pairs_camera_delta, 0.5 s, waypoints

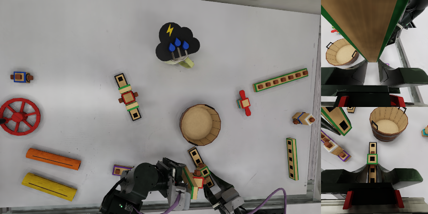R 160 239 715, -49 -81 31, 87 -48 11, 31. L 68 199 630, 90 7 42, -10 99 5, 31. Camera 702, 16 5 -98

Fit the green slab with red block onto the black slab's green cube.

R: position x=+4 y=-3 z=-12 rotation rx=+1.4 ry=+0.4 rz=-8.0 grip=-11 | L: position x=+1 y=+1 z=+0 rotation rx=-0.1 ry=+0.3 rz=+0.5 grip=-11
